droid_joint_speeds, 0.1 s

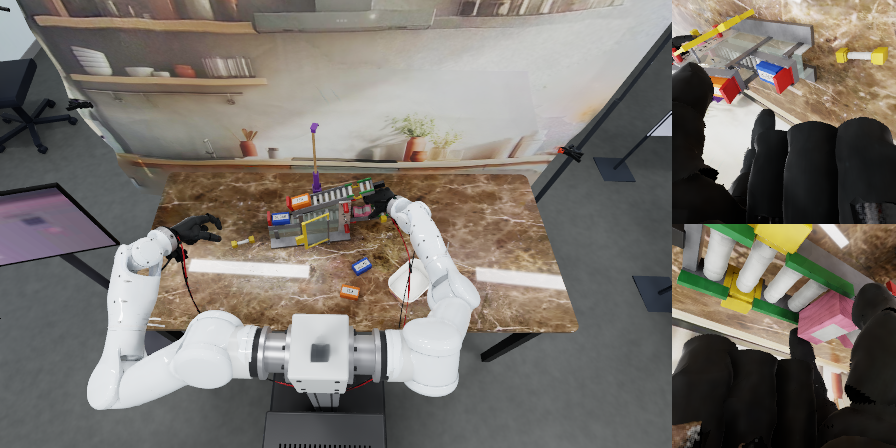R joints -46 -62 44 -56 -50 -22 12, 618 -151 106, -7 57 -82, -99 -14 0, 45, tips -3 -112 212, 8 -175 198, -24 -127 100, -12 -128 91, 9 -120 81. L joints 115 -35 -122 -106 -7 2 -45, 397 356 268, 2 -89 -46, 88 24 -41, 46, tips -35 115 206, -21 168 200, -28 125 101, -16 123 93, 2 118 87. Camera -164 -33 1264, 53 1 -85, 3 -100 0

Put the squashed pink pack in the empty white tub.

[0.01, 0.00, 0.00, 0.00, 0.01, 0.01, 0.01, 0.65, 0.021, -0.020, -0.007, 0.010, 0.016, -0.008, 0.000, 0.000, 0.000, 0.000, 0.000, 0.000, 0.000, 0.000, 0.000, 0.00, 0.00, 0.00, 0.00, 0.00, 0.00, 0.00, 0.51, 0.000, 0.000, 0.000, 0.000, 0.000, 0.000, 0.000, 0.000, 0.000, 0.000, 0.000, 0.000, 0.000, 0.000, 0.000]
